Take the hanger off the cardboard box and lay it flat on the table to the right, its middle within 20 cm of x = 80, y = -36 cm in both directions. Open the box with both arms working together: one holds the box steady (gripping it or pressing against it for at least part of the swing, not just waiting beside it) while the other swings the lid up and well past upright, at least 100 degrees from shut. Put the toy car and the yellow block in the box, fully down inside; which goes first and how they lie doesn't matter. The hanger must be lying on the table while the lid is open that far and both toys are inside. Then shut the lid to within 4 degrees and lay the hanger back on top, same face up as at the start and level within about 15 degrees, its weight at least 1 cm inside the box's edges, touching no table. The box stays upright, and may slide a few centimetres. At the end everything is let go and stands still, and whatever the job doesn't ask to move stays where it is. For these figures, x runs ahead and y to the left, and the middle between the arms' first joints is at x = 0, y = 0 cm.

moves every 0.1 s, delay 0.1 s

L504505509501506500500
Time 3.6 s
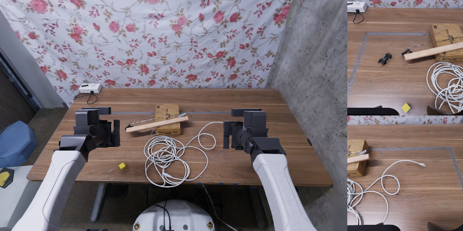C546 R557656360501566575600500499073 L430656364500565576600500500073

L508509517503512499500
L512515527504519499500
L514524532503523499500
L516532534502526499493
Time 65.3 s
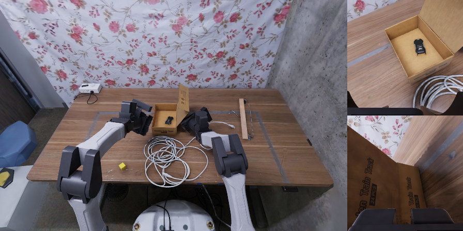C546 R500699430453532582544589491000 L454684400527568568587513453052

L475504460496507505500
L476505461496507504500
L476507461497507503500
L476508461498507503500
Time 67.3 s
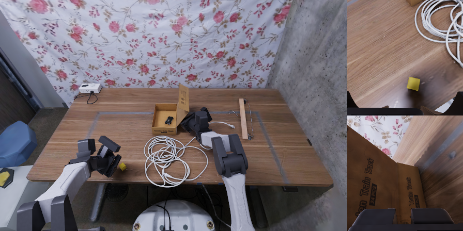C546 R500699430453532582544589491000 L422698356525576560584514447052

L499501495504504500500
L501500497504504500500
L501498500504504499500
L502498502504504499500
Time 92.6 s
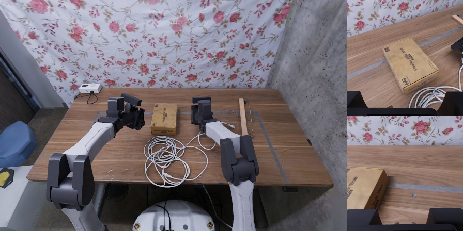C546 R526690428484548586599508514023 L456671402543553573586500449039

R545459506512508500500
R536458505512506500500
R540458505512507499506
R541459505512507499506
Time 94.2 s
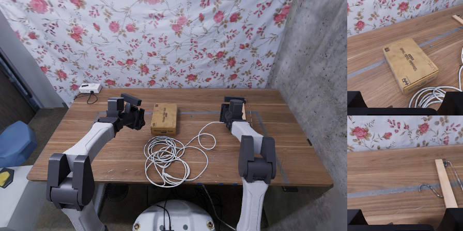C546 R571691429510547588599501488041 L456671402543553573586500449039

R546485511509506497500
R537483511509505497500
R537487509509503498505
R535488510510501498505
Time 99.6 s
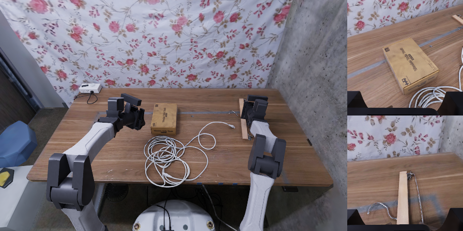C546 R603698439517542589598499481045 L456671402543553573586500449039

R496542502494500502500
R497537504495500502500
R497538504495500502500
R496542503495500502500
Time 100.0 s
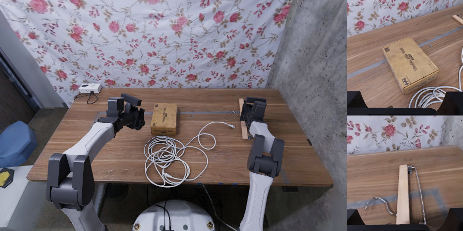C546 R603699440517542589598500481045 L456671402543553573586500449039

R496544500494500502500
R495544499494500502500
R495540499494500502500
R495536499495500502500
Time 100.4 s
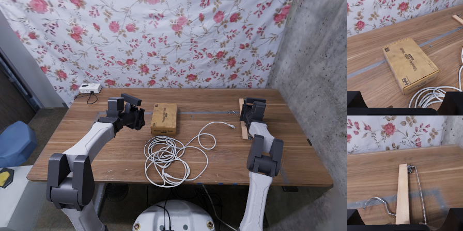C546 R603702440517543589598500481045 L456671402543553573586500449039

R495534499495500502500
R496534499495500502500
R496532499496500502500
R497525498496500501500
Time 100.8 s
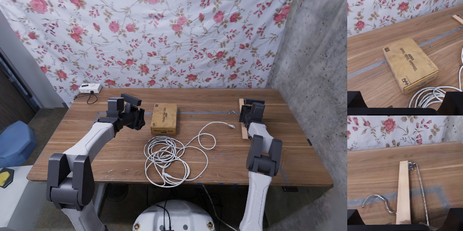C546 R602708440516546587598500482045 L456671402543553573586500449039

R499511499
hold
R502494501
R502494501
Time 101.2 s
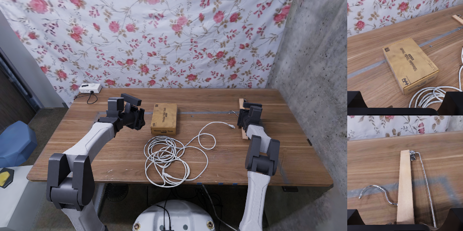C546 R602712440516548586598500482045 L456671402543553573586500449039

R501494501
R501495501
R501495501
R501495501
R501495501
R500497500
R500498499
hold
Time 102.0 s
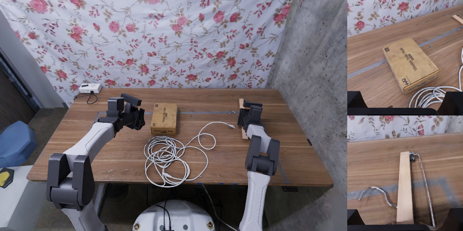C546 R602711440516547587598500482045 L456671402543553573586500449039

R500498499500500500460
R500498499501500500460
R500498499501500500468
R500498499500500500474
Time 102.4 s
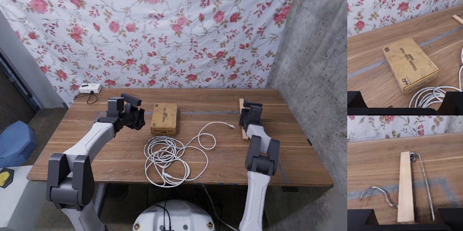C546 R602711440516547587598500482026 L456671402543553573586500449039

R500499499500500500474
R500499499500500500474
R501480500503500499490
R501462502506500498490
R500443503509500497490
R500425506513500496490
R488413508515498496490
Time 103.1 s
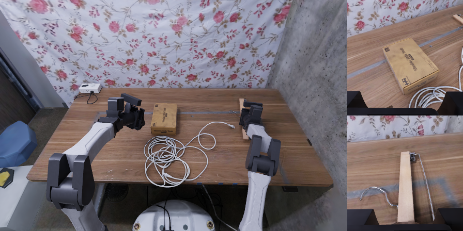C546 R601708439516547587598500482026 L456671402543553573586500449039

R489426509514498496490
R477431508513497496490
R465451507510495498490
R456467504507494499490
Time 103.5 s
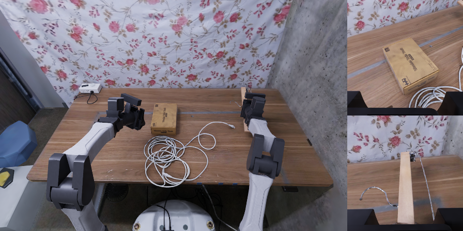C546 R597689440515539591599499484026 L456671402543553573586500449039

R452472504506494499490
R452473504507494499490
R454469505508495499490
R457464506509495499490
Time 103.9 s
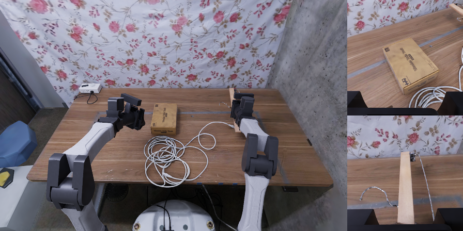C546 R580691438508543590600499492026 L456671402543553573586500449039

R473462507510497499490
R473461507510497499490
R469463506510497499490
R462466505509496499490
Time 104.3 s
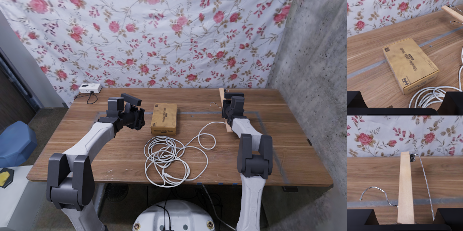C546 R569689438503542591600499497026 L456671402543553573586500449039

R470468505509497500490
R465468506509496500490
R463468505509496500490
R461467505509496500490
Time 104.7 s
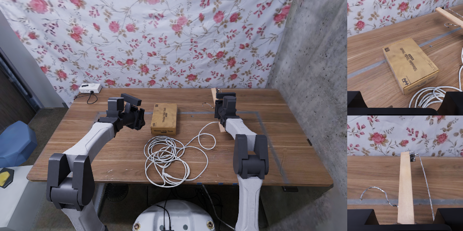C546 R557689438499543590600499502026 L456671402543553573586500449039

R470467505509497500490
R467467505509496501490
R465467504508496501490
R461468504508496501490
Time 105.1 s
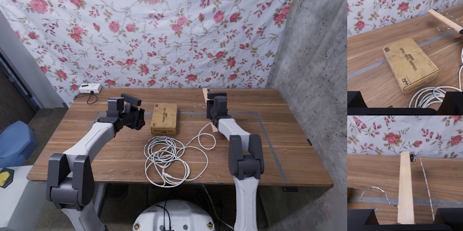C546 R546688437494542590600499507026 L456671402543553573586500449039

R470469504508497501490
R465469504507496502490
R464468504507496502490
R460467504507496502490
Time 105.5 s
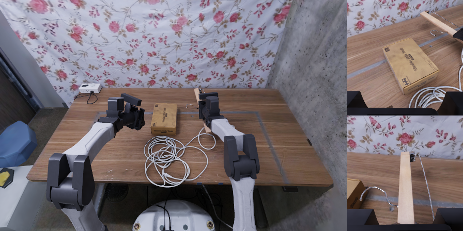C546 R536688436490542590599499512026 L456671402543553573586500449039

R469467505507497501490
R465466506507497502490
R463466507507497502490
R459466508507496502490
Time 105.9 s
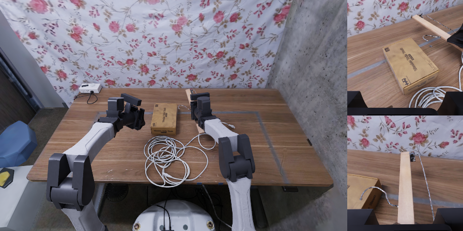C546 R523687435485543589599499517026 L456671402543553573586500449039

R468471508506497502490
R465478506505496502490
R464487505503497502490
R459491505501496501490
